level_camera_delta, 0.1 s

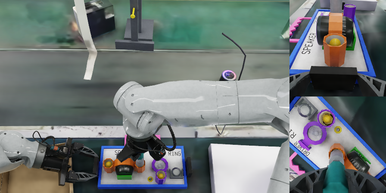R -6 710 307, 0 100 1, -72 0 -69, 24. L -155 815 304, 87 50 0, 0 0 -100, 56. Camera 855, 1 81 58, 100 -1 0

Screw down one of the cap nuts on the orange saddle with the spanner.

R500503498500500500496 L500500500500500500459
